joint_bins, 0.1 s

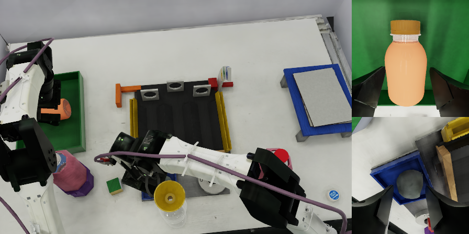R joints 60 133 110 -57 -1 -3, 230 88 31, 7 16 -98, 90 -44 0, 59. L joints 6 142 128 -74 -22 -87, 477 389 40, -2 38 -92, 100 5 0, 83. Camera 5 46 888, 43 -3 -90, -10 -99 -2

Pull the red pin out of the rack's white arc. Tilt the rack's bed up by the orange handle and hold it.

128 127 133 122 128 128 176 127 129 133 123 128 127 243
